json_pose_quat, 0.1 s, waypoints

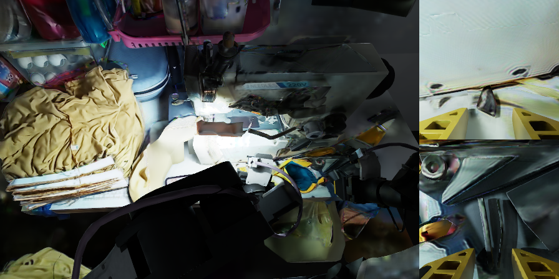R 246 -406 15, 44 10 -89, 3 -100 -9, 30. L 302 -152 12, 83 -16 -54, -19 -98 0, 35. Camera 57 2 639, 49 -6 -87, -7 -100 3
{"right": {"position": [0.246, -0.406, 0.015], "rotation": [0.048, -0.973, -0.003, -0.225], "gripper": 0.030}, "left": {"position": [0.302, -0.152, 0.012], "rotation": [0.043, 0.873, -0.083, 0.479], "gripper": 0.035}}

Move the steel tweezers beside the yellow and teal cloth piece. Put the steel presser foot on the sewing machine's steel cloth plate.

{"right": {"position": [0.250, -0.406, 0.012], "rotation": [0.047, -0.975, -0.004, -0.219]}, "left": {"position": [0.310, -0.152, 0.013], "rotation": [0.049, 0.871, -0.081, 0.482], "gripper": 0.036}}
